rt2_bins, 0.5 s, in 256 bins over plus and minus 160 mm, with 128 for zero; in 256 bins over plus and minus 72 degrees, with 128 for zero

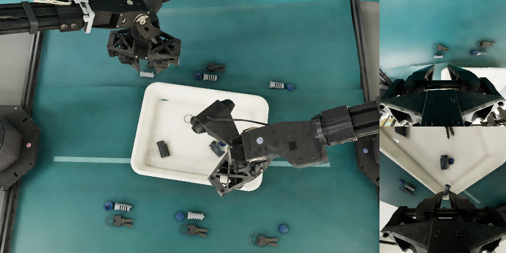R -52 -102 73, 1 -3 -100, 63 -77 3, 15. L 188 113 73, -2 3 -100, -12 -99 -3, 39. Camera -179 -3 797, 29 2 -96, 2 -100 -2

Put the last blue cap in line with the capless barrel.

0 52 88 124 128 129 190 220 49 42 138 127 128 82 118
